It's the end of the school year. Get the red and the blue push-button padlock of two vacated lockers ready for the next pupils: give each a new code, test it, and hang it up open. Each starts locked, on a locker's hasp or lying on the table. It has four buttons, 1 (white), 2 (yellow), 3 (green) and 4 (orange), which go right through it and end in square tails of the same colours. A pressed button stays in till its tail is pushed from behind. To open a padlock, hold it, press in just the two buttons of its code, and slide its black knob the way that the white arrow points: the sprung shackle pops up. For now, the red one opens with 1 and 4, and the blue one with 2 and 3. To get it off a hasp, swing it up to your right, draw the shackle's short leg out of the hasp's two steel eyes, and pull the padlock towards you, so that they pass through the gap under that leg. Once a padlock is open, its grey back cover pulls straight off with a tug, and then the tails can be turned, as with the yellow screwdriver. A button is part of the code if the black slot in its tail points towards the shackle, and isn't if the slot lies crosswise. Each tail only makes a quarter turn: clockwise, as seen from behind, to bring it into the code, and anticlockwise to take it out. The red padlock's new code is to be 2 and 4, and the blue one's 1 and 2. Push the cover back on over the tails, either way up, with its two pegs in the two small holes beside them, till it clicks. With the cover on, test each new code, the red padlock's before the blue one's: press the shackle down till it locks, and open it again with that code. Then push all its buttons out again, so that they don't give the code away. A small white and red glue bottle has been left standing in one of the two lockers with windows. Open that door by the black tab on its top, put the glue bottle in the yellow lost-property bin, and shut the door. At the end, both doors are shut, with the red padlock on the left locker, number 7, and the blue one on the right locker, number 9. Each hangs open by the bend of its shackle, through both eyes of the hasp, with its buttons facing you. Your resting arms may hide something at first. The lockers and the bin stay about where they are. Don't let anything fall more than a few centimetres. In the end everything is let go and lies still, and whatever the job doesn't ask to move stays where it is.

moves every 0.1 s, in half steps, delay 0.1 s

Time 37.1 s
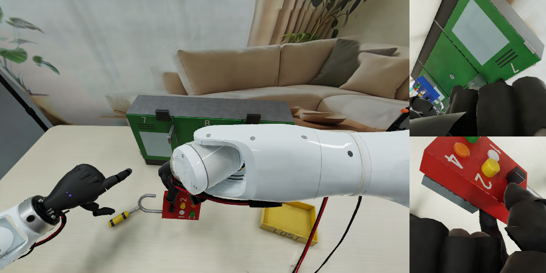C544 R476608303459580456505454411022e574538273 L434606313542577548537437569095e376555204

R486510442470500514490 L522496492486504489500
R492508457478500511490 L515496494492504491500
R492504457478500511490 L515498494491504492500
R484500440470498514490 L522498492486504489500
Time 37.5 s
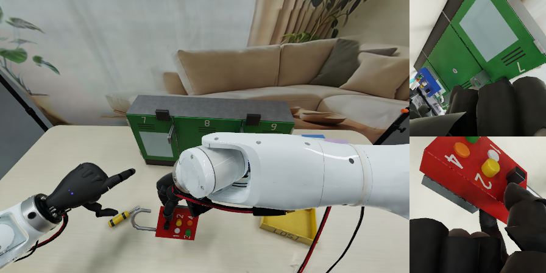C544 R474611293453567442510439421022e577544271 L438605311549577541534440573095e376555204

R483498429465498518490 L526494493485504487495
R482492434465500520490 L528494492485504487495
R484488438465502520490 L526494490486506486500
R484484440466502519490 L526496490486506486500
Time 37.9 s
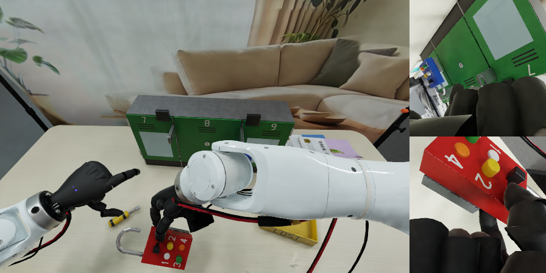C544 R470610279446545428519424438022e580550268 L443604310557576530531446578090e376556205

R486478445468502520490 L525496492485504487500
R486472447467502522490 L525494492485504487500
R487470453468502523490 L528492492485506487500
R487466456468504523490 L528494492485506487500
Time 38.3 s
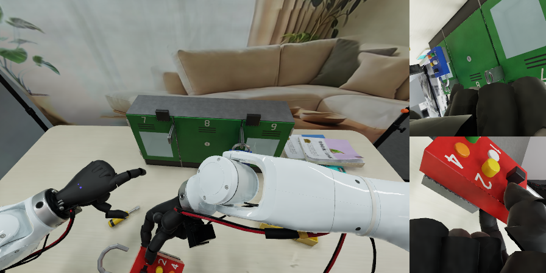C544 R467605268441518422531415457022e583556263 L448603308566573519529452583090e377558206

R491462461468504523490 L528492492483506486500
R490460465468504523490 L526492490483506486500
R492458472470506524490 L526492490485504487500
R493456476470508524490 L526492490485504487500
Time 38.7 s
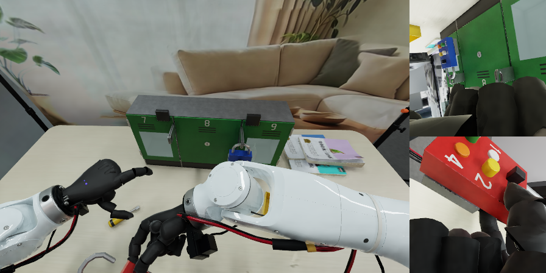C544 R465598260437490423544413476022e585562258 L454602306573567508528459587090e378560207

R498456483470508524490 L529492490483506486500
R499454489470508524490 L528492492483506486500
R502454494471510523490 L526492490483506486495
R504454498472512524490 L525492492485506487495
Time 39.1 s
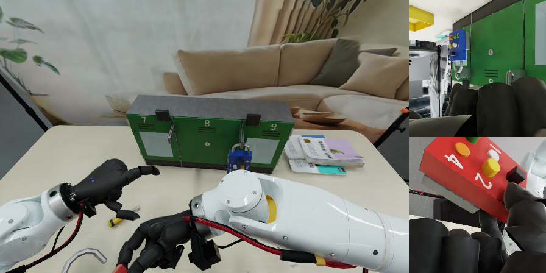C544 R465588257437463432557419491022e588566252 L460600304580559497528467590089e380563208

R506456505472512524490 L526492493485506487500
R508456509472512524490 L526490493482504488500
R513458516472514524490 L526490490482504488500
R516462518472516524490 L529488490483506486500
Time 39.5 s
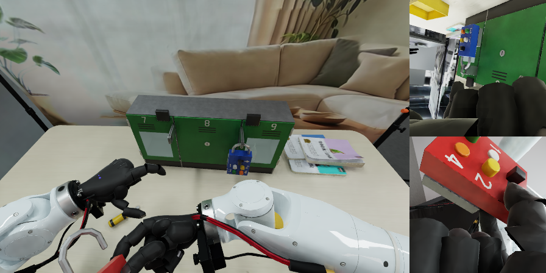C544 R466579258440440447570429501022e590570246 L465598302585550487528476593085e381565210

R519464524472516524490 L529490490483506486500
R521466528472516524490 L526490493483506486500
R524470533474518522490 L526488493481506485500
R529476537475520521490 L526488493480506486500
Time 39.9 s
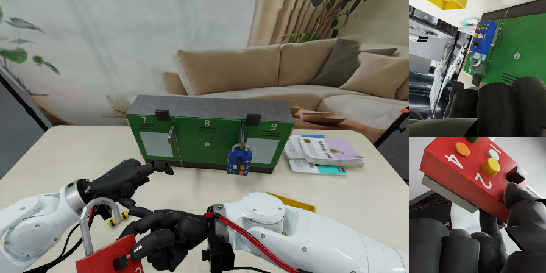C544 R470572264447422468582443505022e593574240 L471595300590538477530485594085e383567212

R532480540475522521490 L528488492482506488500
R535482539475522521490 L528488492483504486500
R538488542475522521490 L529486493481504485500
R541492544476522519490 L529486493480506486500
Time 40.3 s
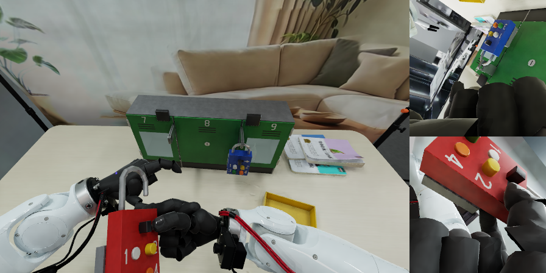C544 R477568272456410491590456501022e595576233 L477592299592524470533495594085e385569214

R547500547475524518490 L529486493482506488495
R551506548475526518490 L529486493482504488495
R551512545476526517490 L529484493480504486500
R554516545476526514490 L529482493481506485500
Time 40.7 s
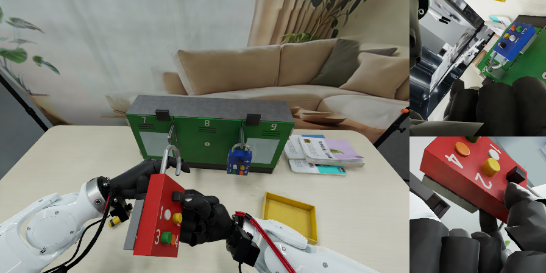C544 R486568282469406515594468492022e597577226 L483588297593510464536504593080e387572216

R534512528486516507490 L518492497489504491500
R535514524488514508490 L517494498488502493500
R547518534483522512490 L523488498483502489500
R538518526485518506490 L519488495489504491500
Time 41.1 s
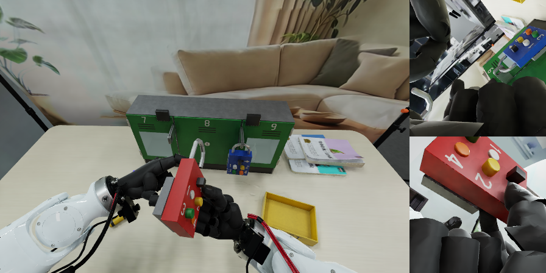C544 R495570288480407530595473482022e598578221 L487585297592498461539511592080e389573217

R538520523485516506490 L519488495489504491500
R544520526485520509490 L520488498485502490500
R541524523486518507490 L519490495486502491500
R534522518489514504490 L515490497491502492500
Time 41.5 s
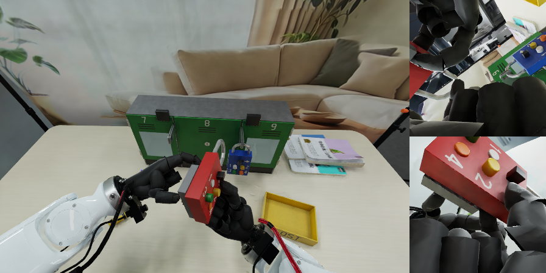C544 R503575294489410542593475473022e599578217 L491583296591487460541516590080e391575219

R530516514492512504490 L513492497492502494500
R525514510493510502490 L510494498494502495500
R519512508493508502490 L508496499494502498500
R516510508496508502490 L507498498
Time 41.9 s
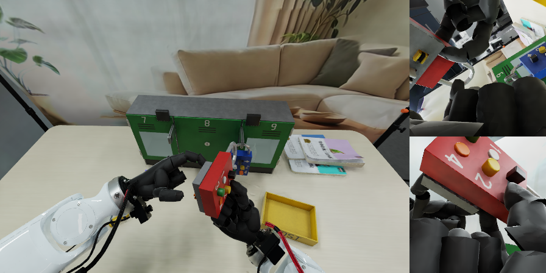C544 R508578296494413549591475467022e600578214 L494581296590481460543519588080e392576219

R513506506496506502490 L506498499497502497500
R513506506496506502490 L506496499495502496500
R513506506496506502490 L506498499
R513506506497506503490 L504498498496500499500
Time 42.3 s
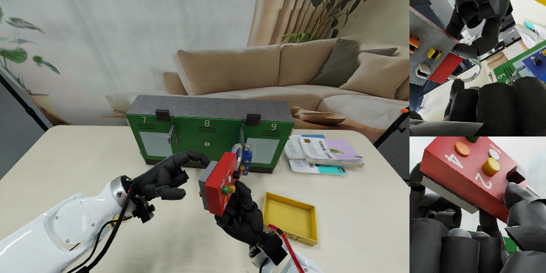C544 R511580297497415552590475464022e600578213 L495580296589479459545520587080e393577220

R509502505 L504498498
R505500504
hold
hold
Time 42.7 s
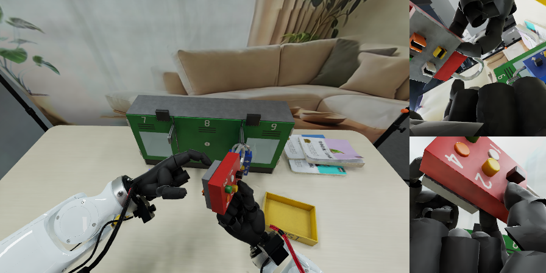C544 R512581298498415552589475463022e600578212 L495580296589478460545521587080e394577220

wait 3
L515496491500500497500
L529490487
L537488484500504497500
L534486484
L519488492501502498474
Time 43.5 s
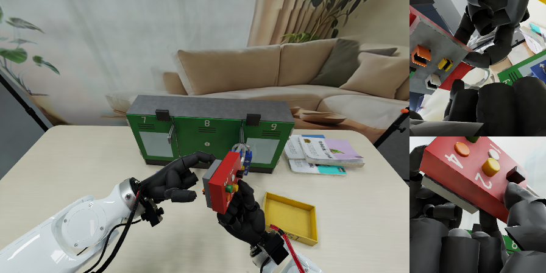C544 R512581298499415552589476463022e600578212 L501578293588476459546521586080e395579220

L506490499501500498474
L500494503500500500460
L499496502500500500460
L500496500501500498460
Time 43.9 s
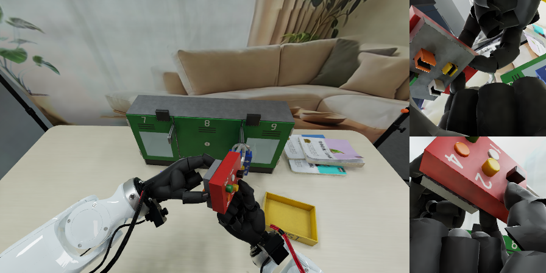C544 R512581298499415552589476463022e600578212 L503577292588476459546521586055e396580220

L500498500501500498460
hold
L492500504
L484502507
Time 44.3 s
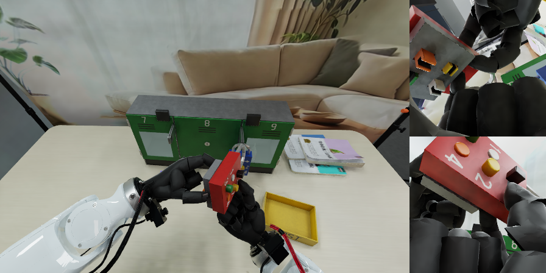C544 R512581298499415552589476463022e600578212 L503577292588475458547521586055e396579220

L473506514
L470508517
L473506517
L479504513
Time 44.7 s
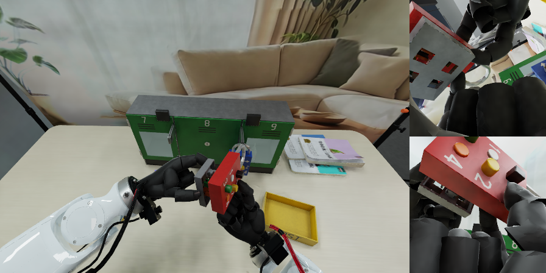C544 R512581298499415553589476463022e600578212 L498578294587475458547521586054e395579220

L481502510
L482502509
L484502510
L483504512
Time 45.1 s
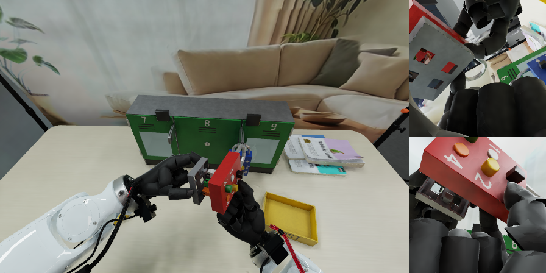C544 R512581298499415553589476463022e600578212 L495579296587475458547521586054e394578220

L484502510
L489500507
L496498505
L497498503
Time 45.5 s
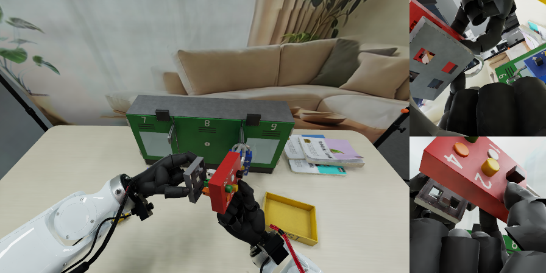C544 R512581298499415552589476463022e600578212 L493580297587475458547521586054e394577220

L497498503
L497498503
L497498503
L497498503
L497498503
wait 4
L493522502510502513490
L489544504520506527490
L486550507521506531490
L488550505521506528490
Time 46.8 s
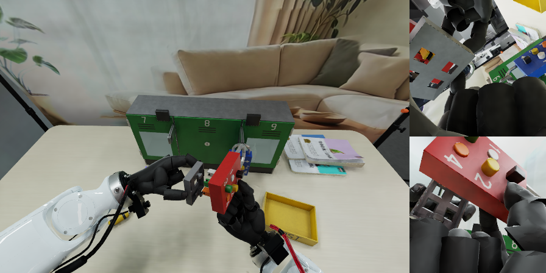C544 R512581298499415552589476463022e600578212 L492585297589491455546518587054e393576222

L489548504521506528490
L492550504520506529490
L492546504521506531490
L492546504523506529490
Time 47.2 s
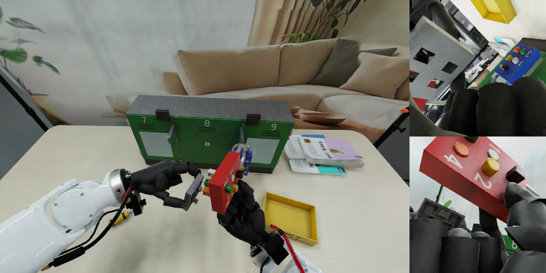C544 R512581298499415552589476463022e600578212 L489595299586518451547514587054e392575224

L492544504521506528490
L495546503521506528490
L495544503520506529490
L495542503520506529490
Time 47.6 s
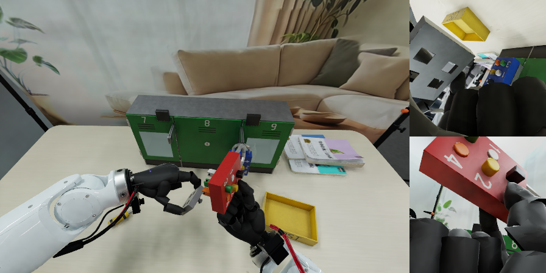C544 R512581298499415552589476463022e600578212 L487605300577544453548510587054e392574226

L495542503523506529490
L496540502521506528490
L496540502521506528490
L497540503521506528490
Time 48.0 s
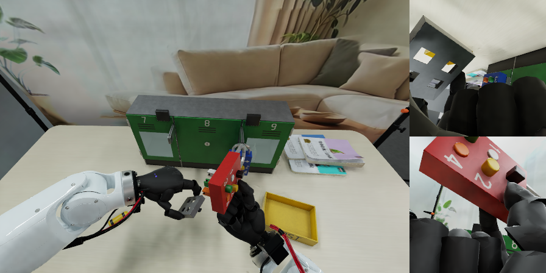C544 R512581298499415552589476463022e600578212 L485615301562567459549507587054e392573227

L497538503521506528490
L499536502521506528490
L499536502521506528490
L499536502520506529490
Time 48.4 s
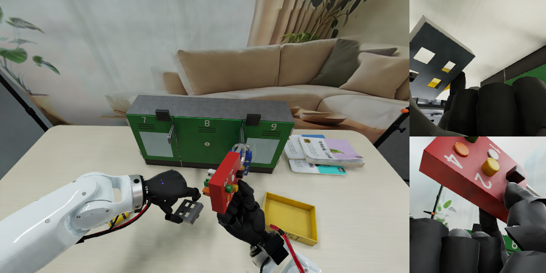C544 R512581298499415552589476463022e600578212 L483623303544585470551504586054e392573228

L499536502520506529490
L500534503521508528490
L497534503521508528490
L497534503521506528490
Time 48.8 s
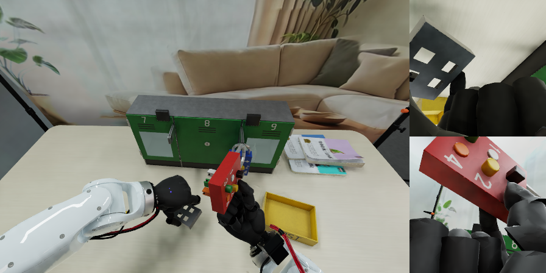C544 R512581298499415552589476463022e600578212 L481631304522596484555502584054e394574230

L499534502518506525490
L500530500515506520490
L500518500507502511490
L503518497503500505490
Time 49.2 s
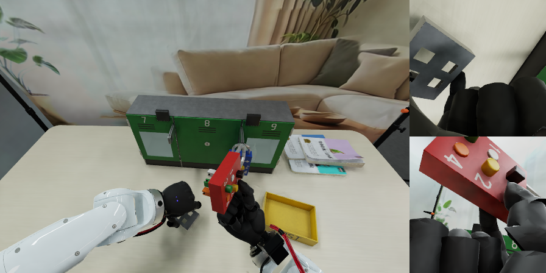C544 R512581298499415552589476463022e600578212 L479637306505600495557501582054e395575231

L504518501503502505490
L505520497
L503512497502502501490
L503512497
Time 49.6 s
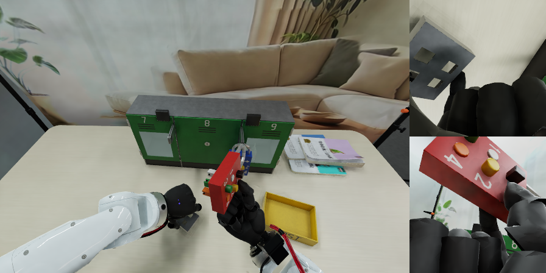C544 R512581298499415552589476463022e600578212 L479640306502600497558501582054e397576231

L504514495
L504518495
L505516497
L504510495498500499526
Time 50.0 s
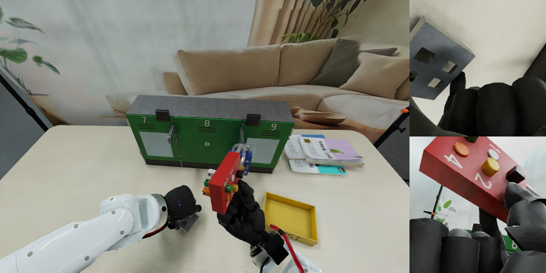C544 R512581298499415552589476463022e600578212 L479642306501600498558501582054e397576231

L504504495498500499526
L504502495500500500519
L504502495
L504502495
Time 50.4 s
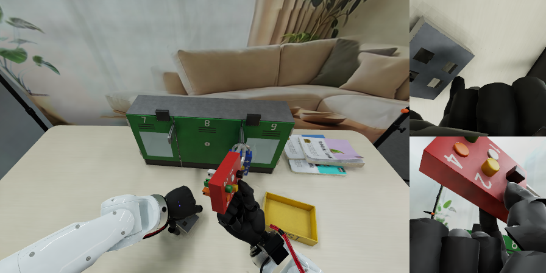C544 R512581298499415552589476463022e600578212 L479643306501600498558501582074e397576231

L504502495
L504502495
L505502497
L504502498
hold
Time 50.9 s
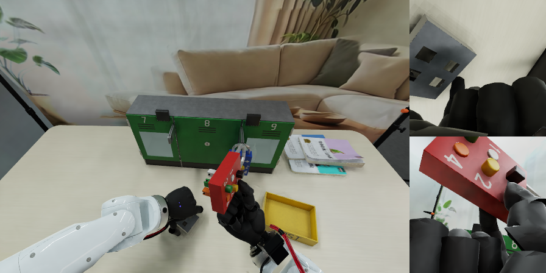C544 R512581298499415552589476463022e600578212 L479643306501600498558501582074e397576231

hold
hold
L497486500
L496470502
L497460503498500496500
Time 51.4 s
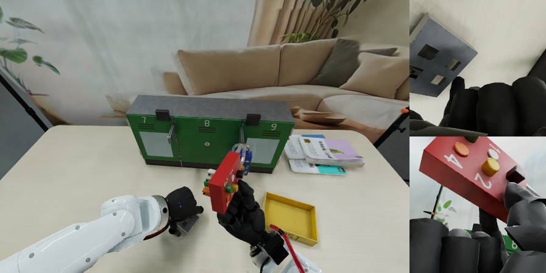C544 R512581298499415552589476463022e600578212 L479642305501600497558501582074e397576231

L501458506498498493500
L503462503493496486500
L507464501488496480500
L508466499485494474494
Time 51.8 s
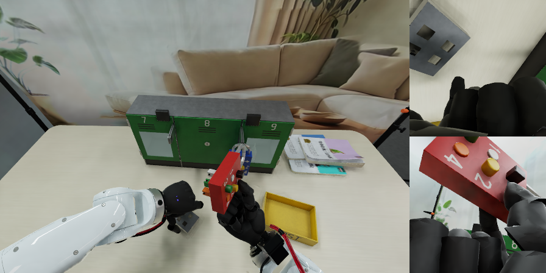C544 R512581298499415552589476463022e600578212 L480635305509599492556501583074e395575230

L511466496483492470494
L508466496483492470500
L508466496482494472500
L508466496482494472494
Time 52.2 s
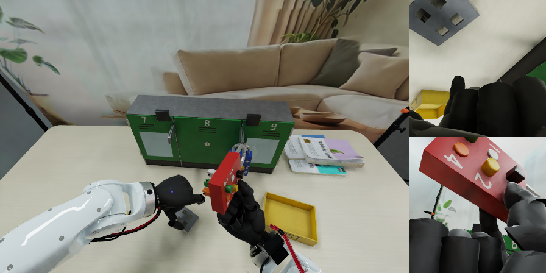C544 R512581298499415552589476463022e600578212 L484628303531593480553500585070e394574229

L507466498483492470494
L507466498483492470500
L508466496483492470500
L507464498483492470495
